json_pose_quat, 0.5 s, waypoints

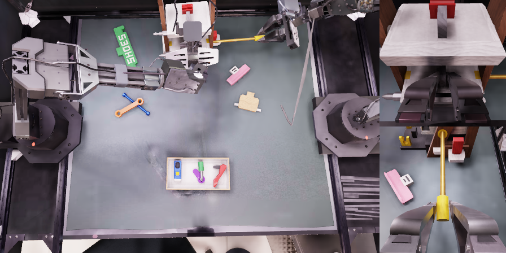R 288 -210 71, -6 79 -61, 100 7 0, 16. L 258 22 93, 83 6 -56, 6 -100 -1, 10. Camera -160 30 802, 21 0 -98, -2 -100 0
{"right": {"position": [0.288, -0.210, 0.071], "rotation": [0.322, -0.613, -0.656, -0.299], "gripper": 0.016}, "left": {"position": [0.258, 0.022, 0.093], "rotation": [0.018, -0.883, -0.027, -0.467], "gripper": 0.010}}

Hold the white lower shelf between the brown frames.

{"right": {"position": [0.283, -0.127, 0.072], "rotation": [0.323, -0.613, -0.655, -0.300], "gripper": 0.000}, "left": {"rotation": [0.017, -0.883, -0.026, -0.467], "gripper": 0.000}}
